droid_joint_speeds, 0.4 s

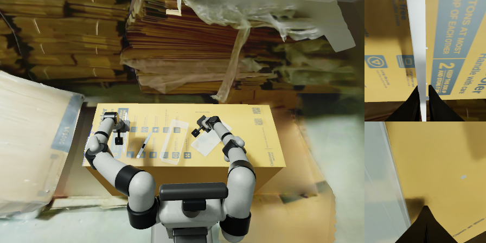R joints -44 8 -43 -36 -67 -17 -43, 599 -144 18, 32 -1 -95, 70 68 23, 0. L joints -55 41 -58 -56 -101 -48 -3, 525 360 115, 32 2 -95, -1 100 2, 9. Camera -155 47 1221, 55 -3 -83, -2 -100 2

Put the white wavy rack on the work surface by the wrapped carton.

[0.00, 0.00, -0.03, 0.00, 0.02, 0.01, 0.01, 1.00, 0.09, -0.17, 0.14, 0.30, -0.29, 0.04, 0.19, 1.00]
